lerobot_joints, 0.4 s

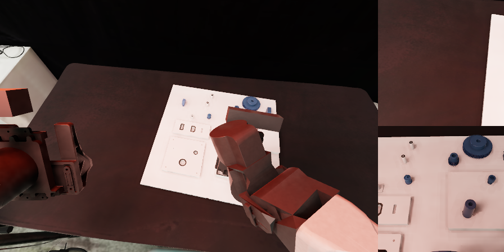R joints 33 102 71 -18 30 31, 407 -70 92, 75 -11 -65, -17 -98 -3, 29. L joints 0 72 70 -41 -1 -1, 335 252 213, 74 2 -67, 2 -100 0, 73. Camera 225 38 528, 53 0 -85, 1 -100 1
{"right_j1.pos": 32.5, "right_j2.pos": 101.6, "right_j3.pos": 71.0, "right_j4.pos": -17.6, "right_j5.pos": 29.9, "right_j6.pos": 31.5, "right_grip.pos": 40, "left_j1.pos": 0.1, "left_j2.pos": 71.6, "left_j3.pos": 70.3, "left_j4.pos": -40.7, "left_j5.pos": -1.1, "left_j6.pos": -1.0, "left_grip.pos": 99}

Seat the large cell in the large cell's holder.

{"right_j1.pos": 32.7, "right_j2.pos": 104.1, "right_j3.pos": 70.6, "right_j4.pos": -17.5, "right_j5.pos": 30.3, "right_j6.pos": 32.3, "right_grip.pos": 0, "left_j1.pos": 0.1, "left_j2.pos": 71.6, "left_j3.pos": 70.3, "left_j4.pos": -40.7, "left_j5.pos": -1.1, "left_j6.pos": -1.0, "left_grip.pos": 99}
